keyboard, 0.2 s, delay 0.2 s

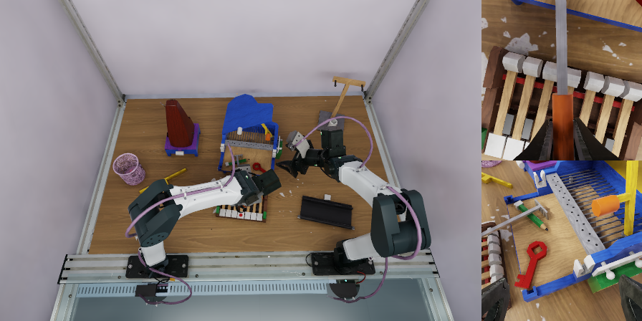R 147 817 487, -77 51 39, 46 2 89, 80. L 2 887 372, -7 91 41, 99 2 14, 14. Camera 968, -1 87 50, 100 1 0

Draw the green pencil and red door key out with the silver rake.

R> x1 L> a1 s7 x14
